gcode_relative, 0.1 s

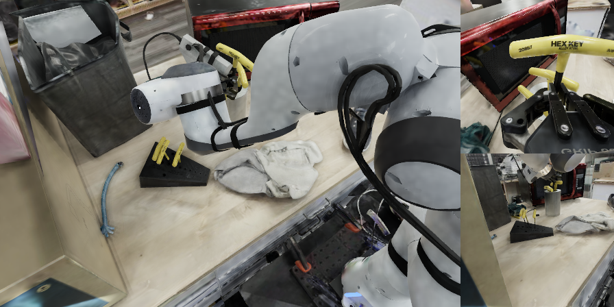R 621 26 215, 32 -85 -43, -95 -29 -13, 13. Camera 110 383 760, 46 -31 -83, -57 -82 0

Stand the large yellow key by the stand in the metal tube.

G91 G1 X-0.2 Y-0.1 Z-0.4 A-0.1 B-0.1 C0.0 S0.0
